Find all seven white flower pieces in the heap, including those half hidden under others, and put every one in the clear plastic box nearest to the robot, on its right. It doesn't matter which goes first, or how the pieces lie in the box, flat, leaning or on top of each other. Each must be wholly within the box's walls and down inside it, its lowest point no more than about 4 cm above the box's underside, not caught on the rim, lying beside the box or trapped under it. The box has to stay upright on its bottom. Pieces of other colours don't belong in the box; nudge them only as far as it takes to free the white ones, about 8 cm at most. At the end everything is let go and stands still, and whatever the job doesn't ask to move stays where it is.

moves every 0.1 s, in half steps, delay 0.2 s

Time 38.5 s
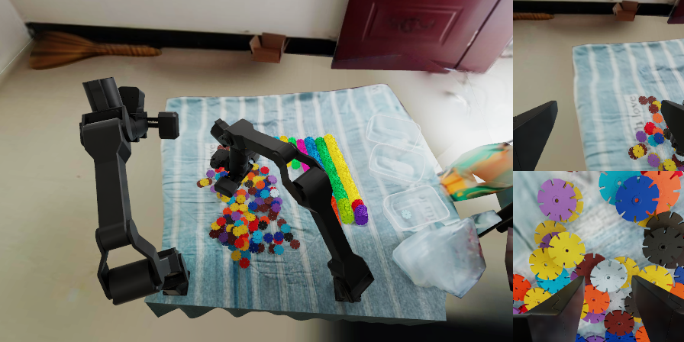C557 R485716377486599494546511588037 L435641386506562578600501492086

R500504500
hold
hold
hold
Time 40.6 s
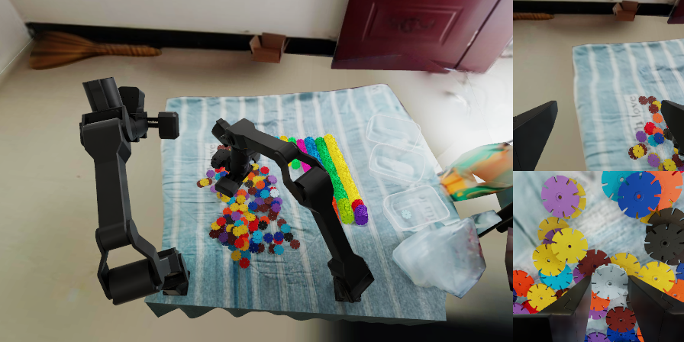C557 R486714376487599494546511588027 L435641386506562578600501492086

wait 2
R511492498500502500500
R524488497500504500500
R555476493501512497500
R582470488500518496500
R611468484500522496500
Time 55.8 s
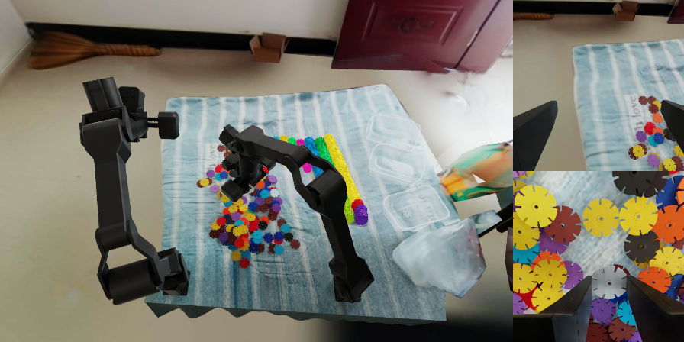C557 R501712372496600502570501572025 L435641386506562578600501492086

R631474482499516498500
R633478481500514500500
R633480481500514500500
R631480482499516498500
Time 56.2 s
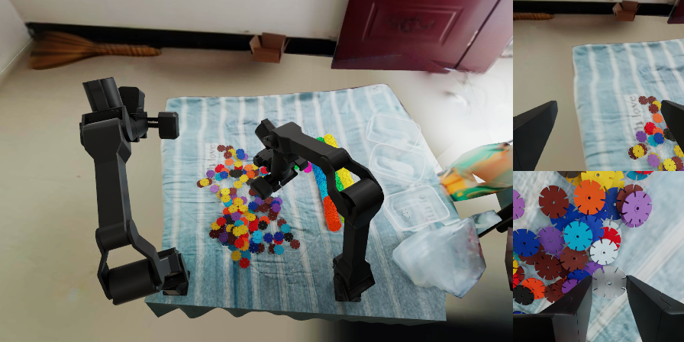C557 R526706369497600502577501563025 L435641386506562578600501492086

R631480482499516498500
R632482480499516498500
R632480480500516500500
R632480480499516498500
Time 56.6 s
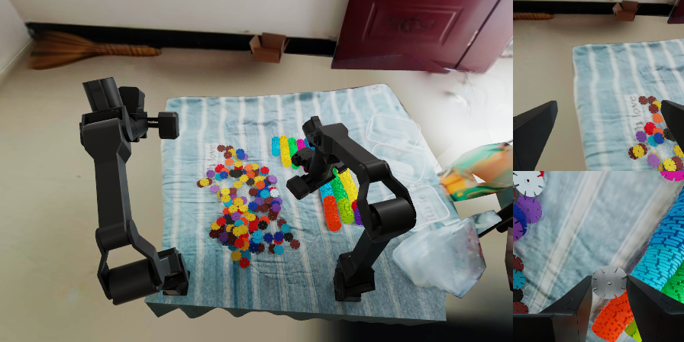C557 R552701365497600502584501554025 L435641386506562578600501492086

R633480481499516498500
R633482481499516498500
R633484481499516498500
R633486481499516498500
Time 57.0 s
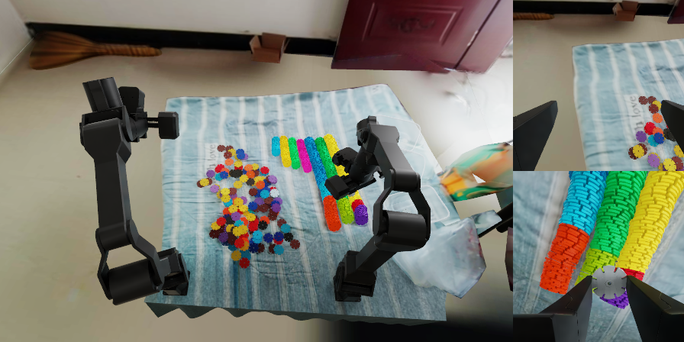C557 R579697361497600502590502544025 L435641386506562578600501492086

R633492481499516498500
R635496480498516501500
R621526482498516501500
R611552484499514498500
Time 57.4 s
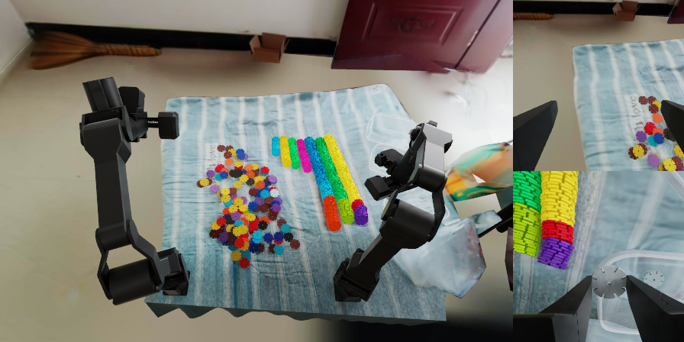C557 R606696357498600501594502533025 L435641386506562578600501492086

R564578492499508498500
R525588498
R501568502
R500544500
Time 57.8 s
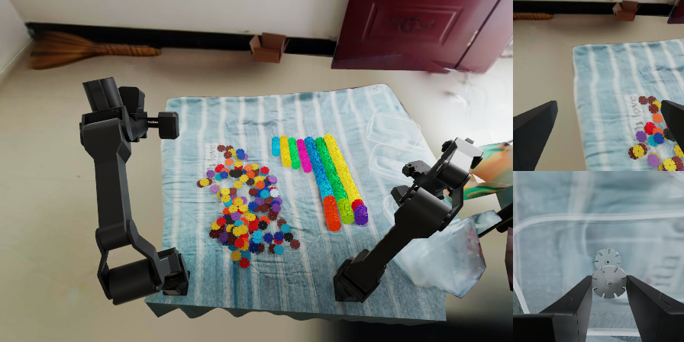C557 R620709355498600500596502527025 L435641386506562578600501492086

R500518500502500499515
R499510498500500500515
R501502502500500500509
hold
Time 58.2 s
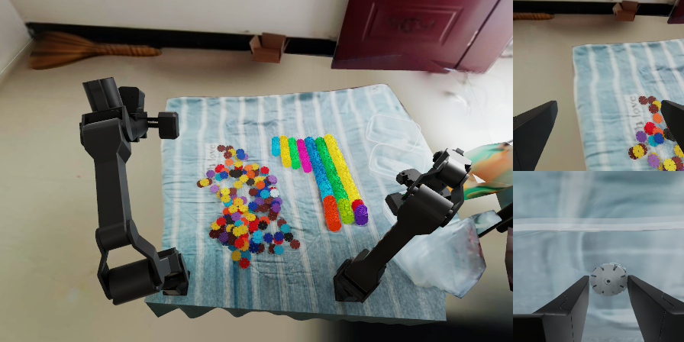C557 R620715355498600501596502527043 L435641386506562578600501492086

hold
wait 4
R500486500500496500500
R500470500500494500500
R496436500500486500500
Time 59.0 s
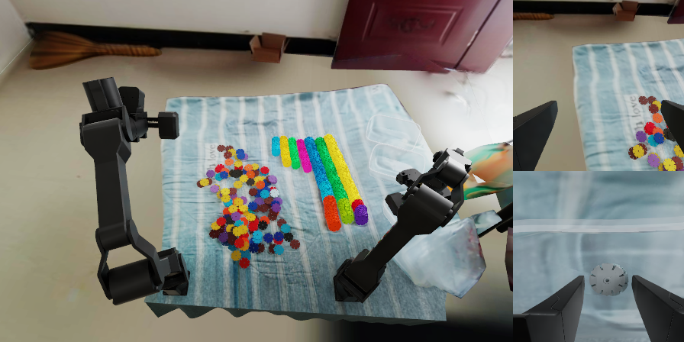C557 R621714355498600501596501527038 L435641386506562578600501492086

R491408501503478501500
R443416496503470501492
R398438492503466501492
R367472493500466500493
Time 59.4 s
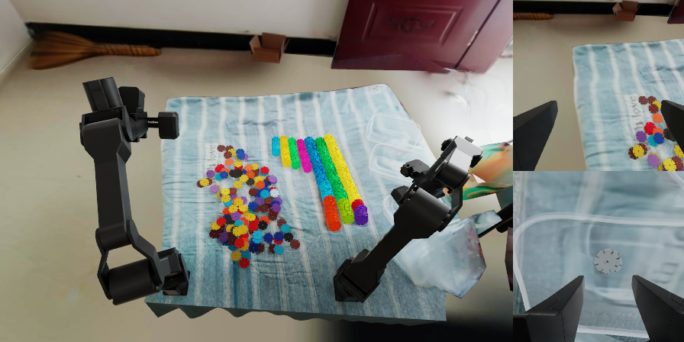C557 R616699355497600502591502541034 L435641386506562578600501492086

R361492491500470500500
R356508490501470502493
R358510489503472501500
R356516490501470502495
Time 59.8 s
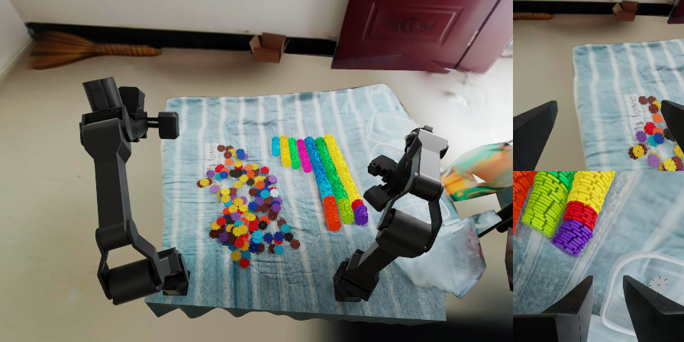C557 R588696353497600501579502561024 L435641386506562578600501492086

R357516492501470502500
R359516491503470501500
R359516491502472499500
R359518491502472499494
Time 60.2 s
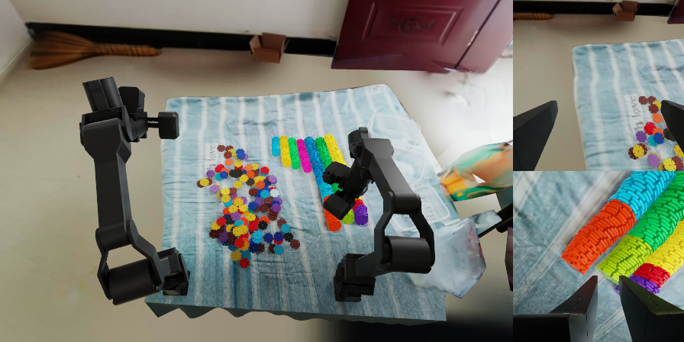C557 R559699352497600502565501576017 L435641386506562578600501492086

R358518489500472500494
R357518492501472502490
R357518492503472501500
R360524492503472501500
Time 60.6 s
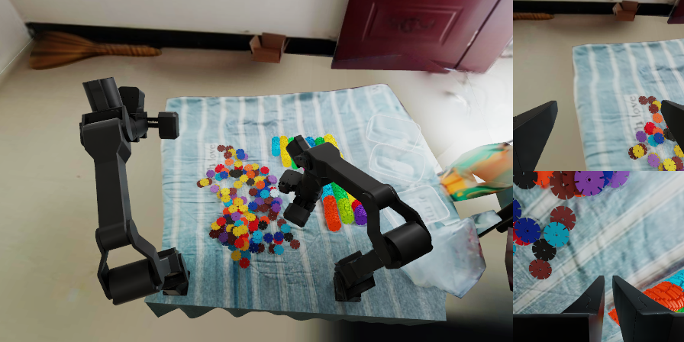C557 R530702349497600502548500588007 L435641386506562578600501492086

R361530491501472502505
R377534493501474502505
R393536493500474500505
R431528497502482499505
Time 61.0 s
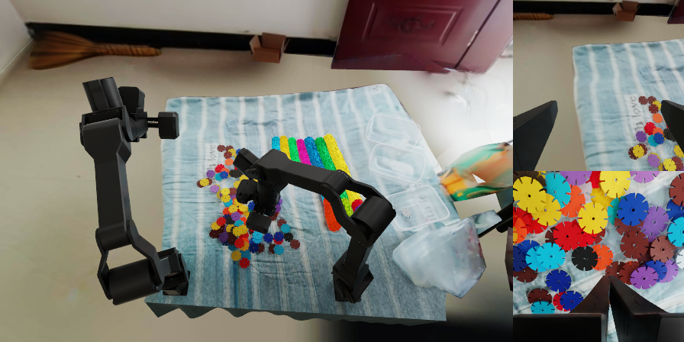C557 R503709348496600502530499596000 L435641386506562578600501492086

R457520499500490500505
R482508502500496500505
R493502500500498500505
R500500500500500500505
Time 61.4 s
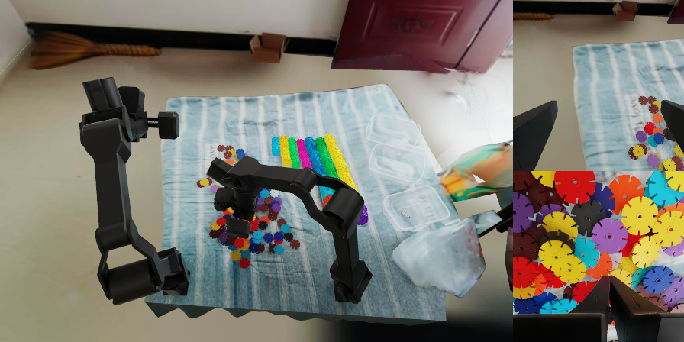C557 R493713347496600502521499598000 L435641386506562578600501492086

R500500500500500500505
R502500499500500500505
R500500500500500500505
R499500498500500500505
R500500500500500500505
R501500502500500500505
R500500500500500500505
R498502504507500500505
R495504508512500500505
R495508510516500499505
R494510513519500500505
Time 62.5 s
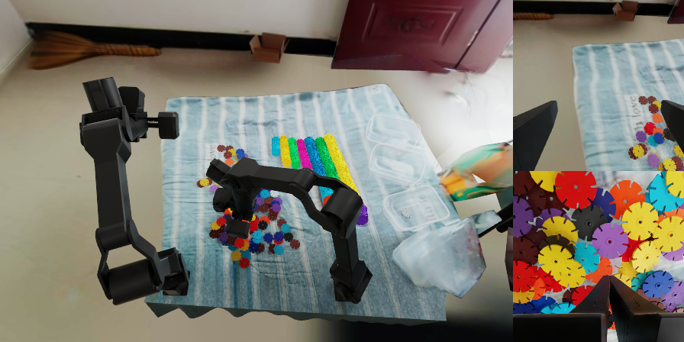C557 R492714348496600506520495598000 L435641386506562578600501492086

R495512510516500499505
R497514507512500500505
R499514503504500500505
R501514502500500500505
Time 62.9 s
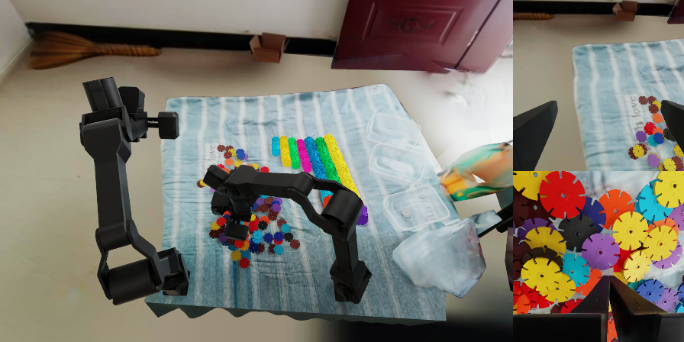C557 R492716350496599516520485597000 L435641386506562578600501492086

R500508500500500500505
R500504500500500500505
R502504499500500500505
R502502499500500500505
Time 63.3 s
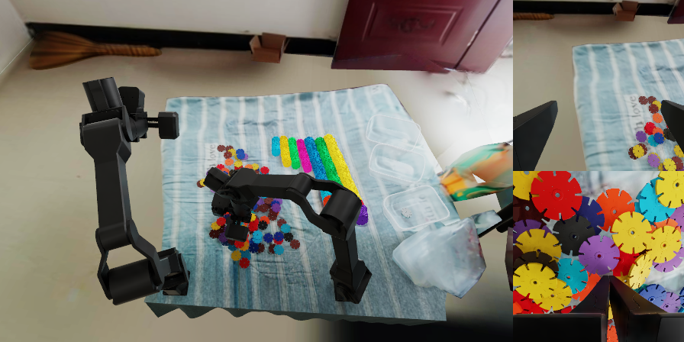C557 R492717350496598517520484597000 L435641386506562578600501492086

R502504499499500498505
R502504499499500498505
R501504497499500498505
R502502499500500500505
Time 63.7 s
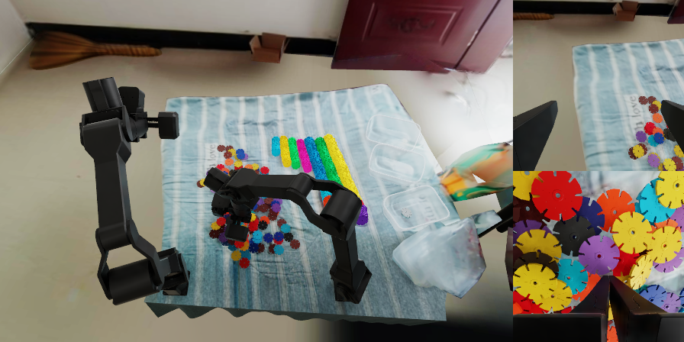C557 R492717350496598517520484597000 L435641386506562578600501492086

R500502500500500500505
R504502495493500500505
R506504494487500499505
R510506489483500499505
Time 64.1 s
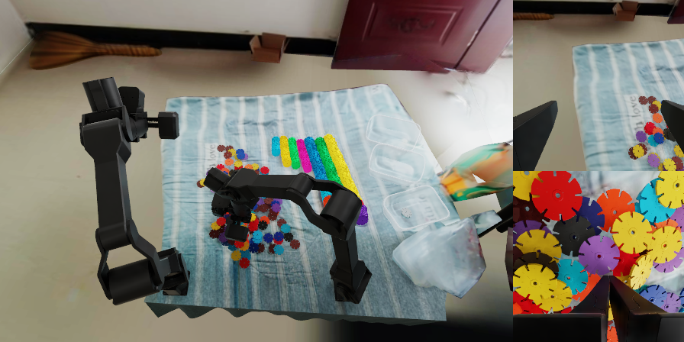C557 R492717350496599517521485597000 L435641386506562578600501492086

R510508486478500500505
R509508487481500500505
R506506491486500500505
R505504492492498498505
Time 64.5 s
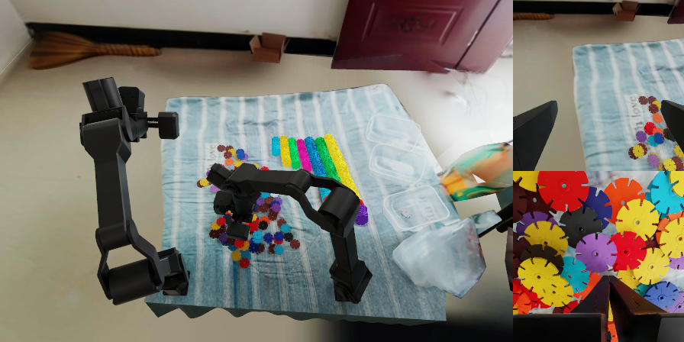C557 R493718349495600504522497598000 L435641386506562578600501492086

R504504495496498498505
R501504497499500498505
R503504498497500499505
R502502496499500498505
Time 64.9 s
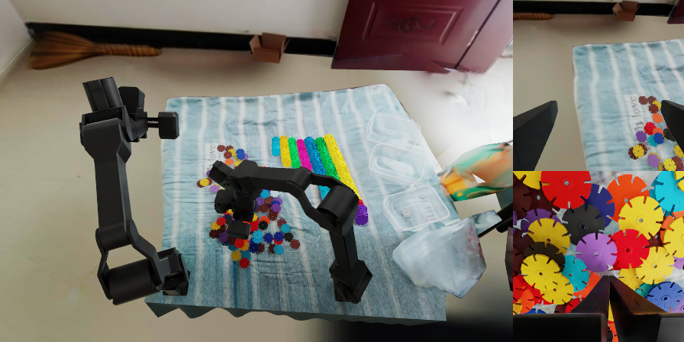C557 R493718348495600502521500598000 L435641386506562578600501492086

R502504496499500498505
R503504498499500498505
R502502499500500500505
R501502497500500500505
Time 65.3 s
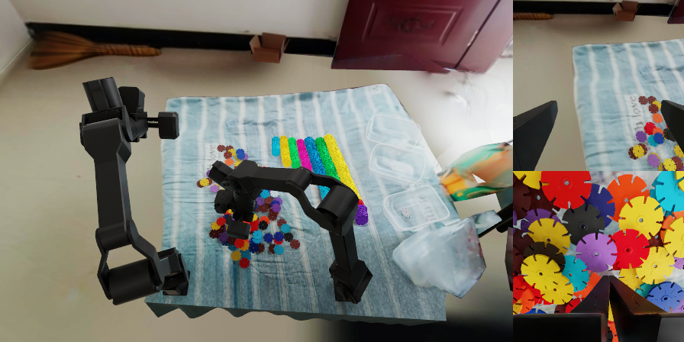C557 R493718348495600502521500598000 L435641386506562578600501492086

R502500496501500497505
R503496498503500498505
R501498494502500499505
R502500492502500499505
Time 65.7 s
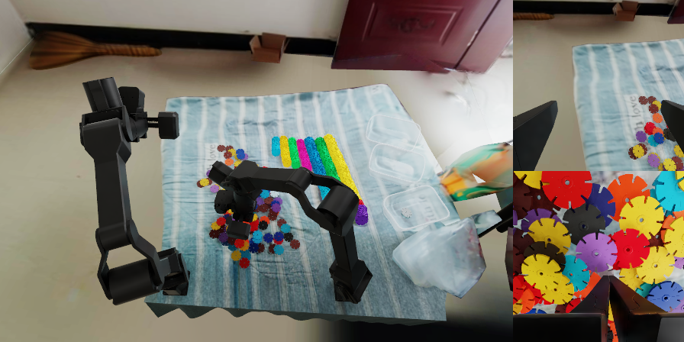C557 R493718347496600502521499598000 L435641386506562578600501492086

R500502496494500502506
R498504497488500503506
R500502496488500503510
R499500491489500502510
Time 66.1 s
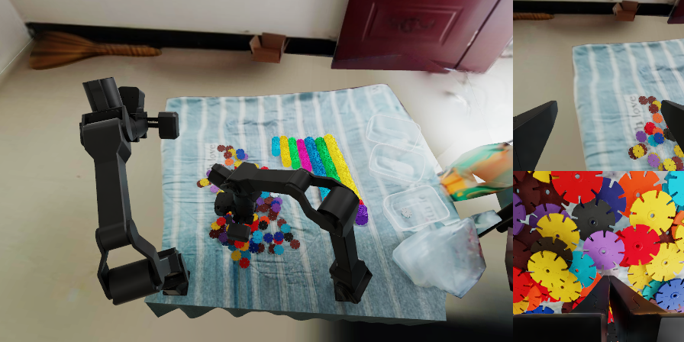C557 R493718346495600498522503598000 L435641386506562578600501492086

R498500489497500499515
R498500489506500498508
R499502487508498497514
R498502489506500498509
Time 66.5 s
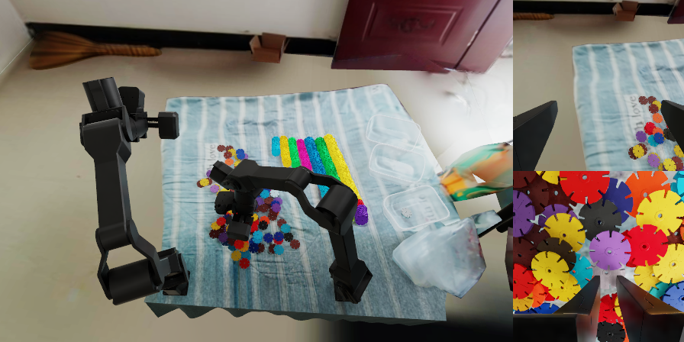C557 R493718344495600496521505598019 L435641386506562578600501492086

R499502491511500498507
R501504497519500497500
R499502498513500499506
R501502494503500498506
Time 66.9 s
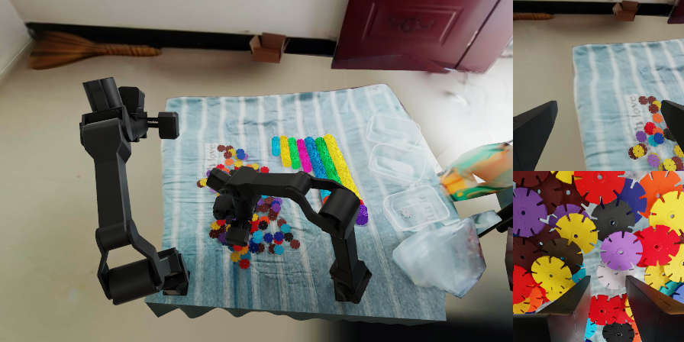C557 R493718343496600505521496598027 L435641386506562578600501492086

R501500494497500499508
R498500494497500499505
R498496494494500502500
R501490494489500502500
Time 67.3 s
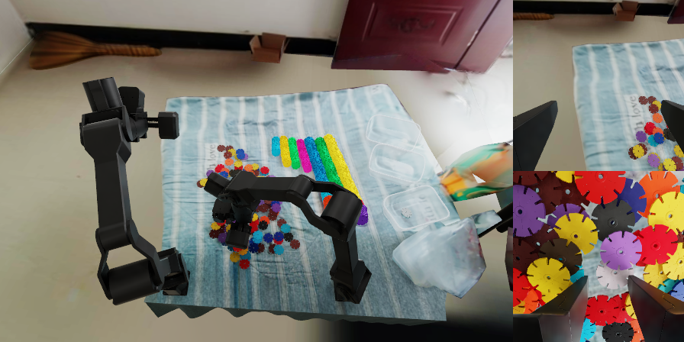C557 R493718343497600506521494598034 L435641386506562578600501492086

R502490511494500502505
R505496523497500499505
R504498517
R500500504
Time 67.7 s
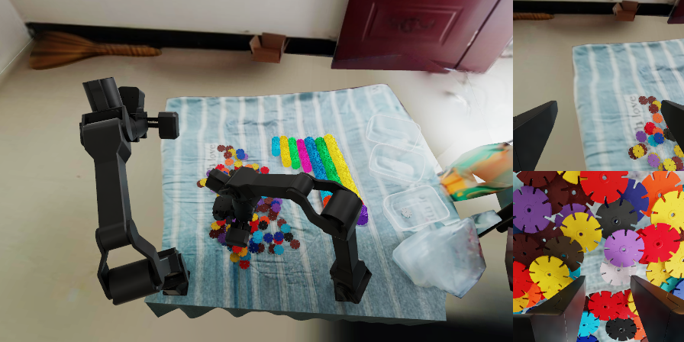C557 R493717344496600502521499598038 L435641386506562578600501492086

hold
hold
hold
hold
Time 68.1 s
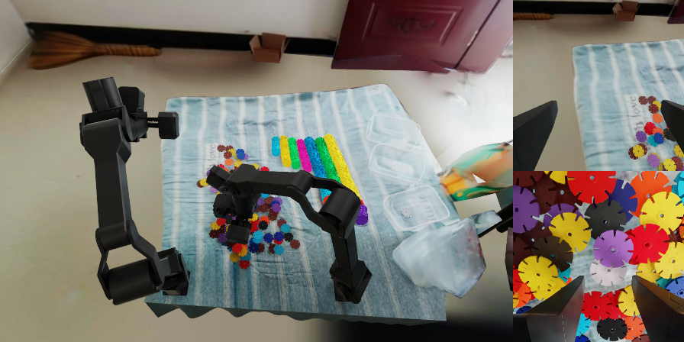C557 R493717344496600501521499598038 L435641386506562578600501492086

R496502500500508500500
R491506501498514501500
R492510498497514502500
R493512500498510501500
R497508499
hold
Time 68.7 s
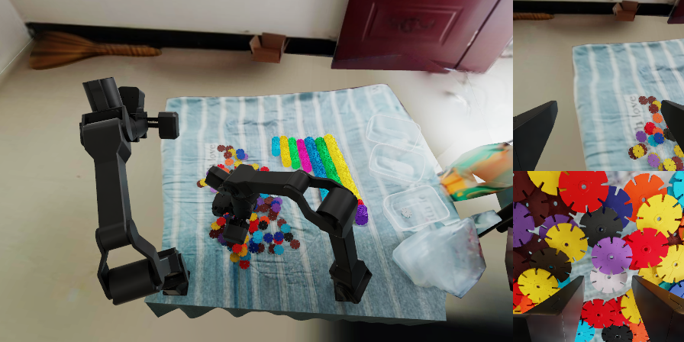C557 R491719345496600501529500596038 L435641386506562578600501492086

hold
hold
R501502497500498500496
R501504497
R501504497499500498484
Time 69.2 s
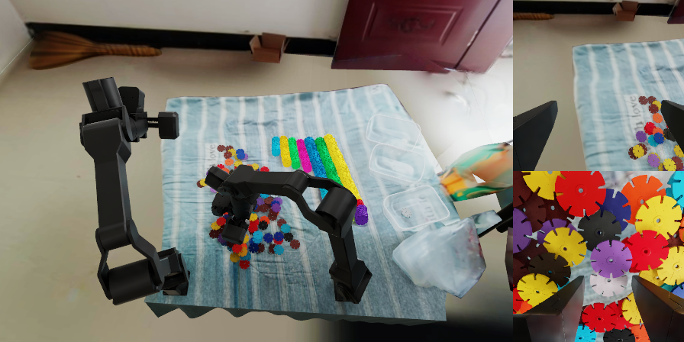C557 R491719345496600501530500595038 L435641386506562578600501492086

R500502500499500498489
R500496500
R496494498
hold
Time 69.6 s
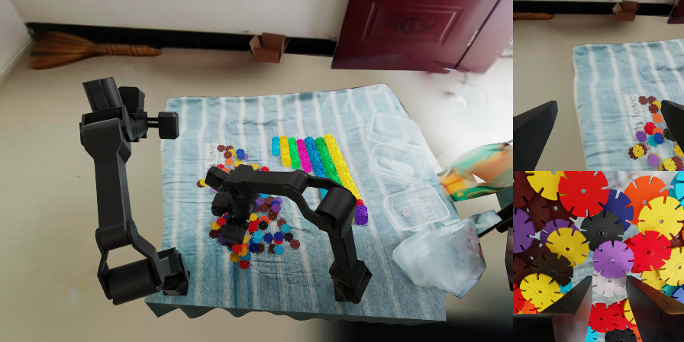C557 R491719344495600500530501595025 L435641386506562578600501492086

hold
R503490501
R508484497
R509480496
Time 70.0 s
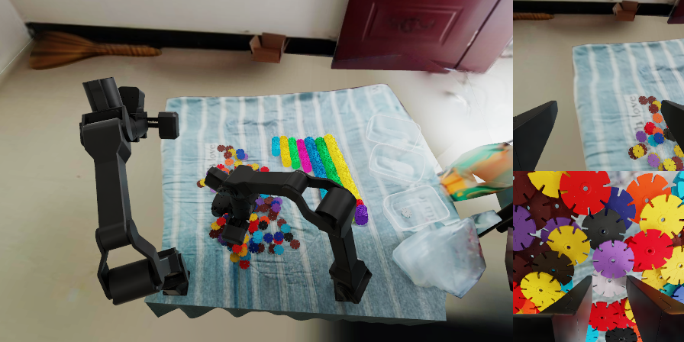C557 R492718344496600500530501596025 L435641386506562578600501492086

R505478497
R502484499
R502494499
hold
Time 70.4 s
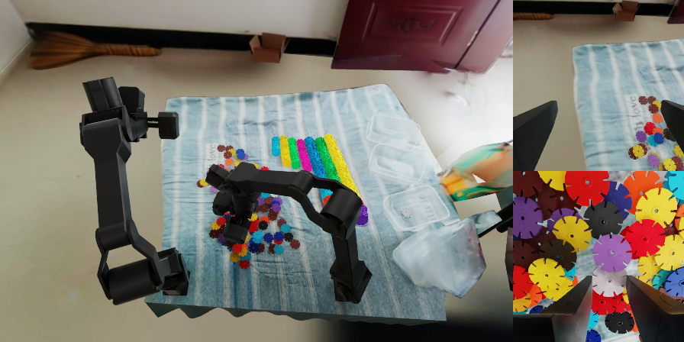C557 R493714344496600500530501596025 L435641386506562578600501492086

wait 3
R512494500500504500500
R524488501500508500500
R554476503500516500500
R580468503500524500500
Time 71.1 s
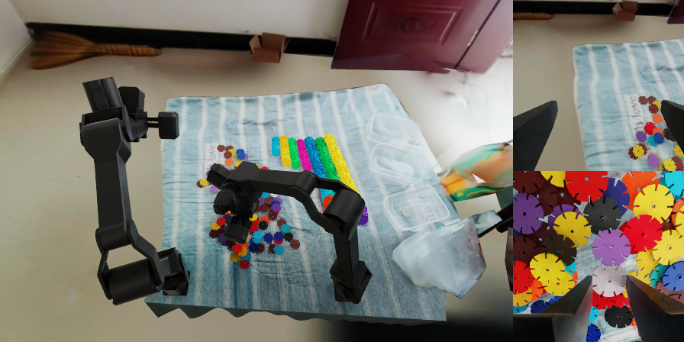C557 R495713344496600501531501595025 L435641386506562578600501492086

R610466505499528498500
R627468506499530498500
R636470508500530500500
R636476505499528498500
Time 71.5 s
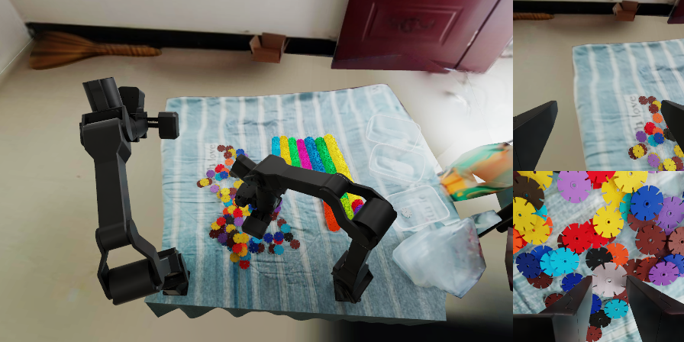C557 R516706345497600501549501587025 L435641386506562578600501492086

R637478507499530498500
R637478507499530498500
R637478507500532500500
R638478504500532500500
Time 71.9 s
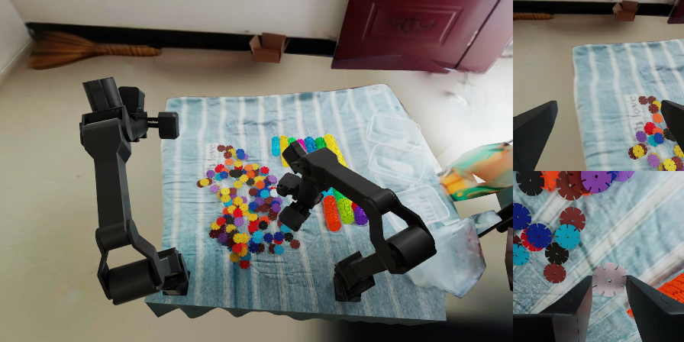C557 R543701347497600501566501575025 L435641386506562578600501492086

R637476507500532500500
R637478507499530498500
R637480507499532498500
R637484507499532498500
